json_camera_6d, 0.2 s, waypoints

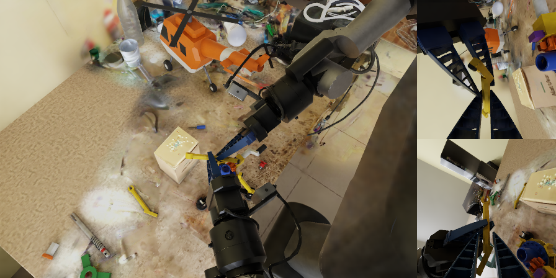R 29 37 571, -77 64 4, -5 -11 99, 21. L 3 44 569, -22 -79 58, -10 60 79, 10. Camera 733, 0 -48 -88
{"right": {"position": [0.029, 0.037, 0.571], "rotation": [-0.639, -0.760, -0.118, -0.048, -0.114, 0.992], "gripper": 0.021}, "left": {"position": [0.003, 0.044, 0.569], "rotation": [0.971, -0.113, 0.210, -0.101, 0.604, 0.790], "gripper": 0.010}}

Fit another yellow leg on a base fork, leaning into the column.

{"right": {"position": [0.035, 0.032, 0.571], "rotation": [-0.639, -0.760, -0.117, -0.047, -0.113, 0.992], "gripper": 0.021}, "left": {"position": [0.003, 0.044, 0.570], "rotation": [0.971, -0.114, 0.210, -0.100, 0.605, 0.790], "gripper": 0.000}}
